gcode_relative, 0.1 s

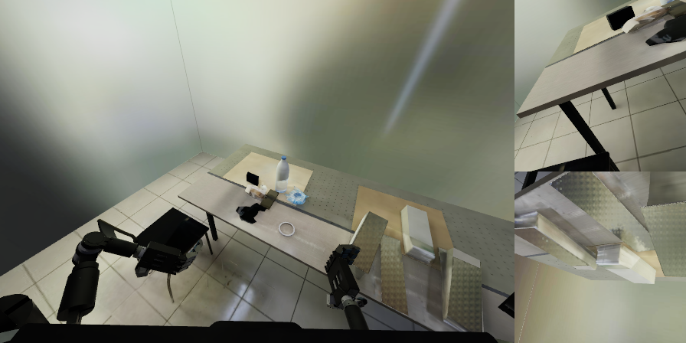R 317 -408 139, -13 -95 -30, -90 24 -36, 114, tips -113 -41 144, -160 -171 130, -136 -194 129, -108 -213 122. L 471 400 117, 90 27 -34, 28 -96 -2, 114, tips -111 42 144, -161 174 130, -136 197 129, -109 216 121. Base. Camera 38 0 904, 79 0 -61, 1 -100 1

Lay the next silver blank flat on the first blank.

T1 G91 G1 X5.5 Y7.2 Z1.5 A0.3 B0.1 C-0.6 S114.0
